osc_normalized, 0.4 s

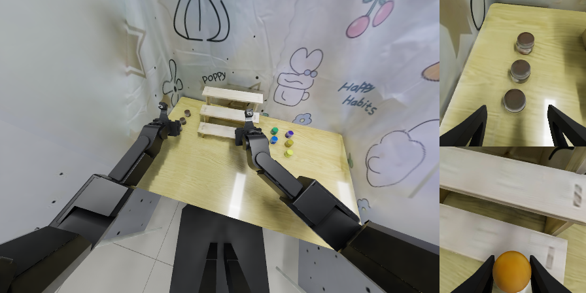R 550 -76 111, 75 9 -66, 12 -99 0, 34. L 604 259 85, 77 -7 -64, -9 -100 0, 59. Base. Camera 218 26 573, 48 0 -88, 3 -100 1

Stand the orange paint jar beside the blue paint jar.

[-0.108, -0.470, -0.027, 0.008, -0.015, -0.426, 0.44, 0.000, 0.000, 0.000, 0.000, 0.000, 0.000, -0.20, 0.000, 0.000, 0.000]
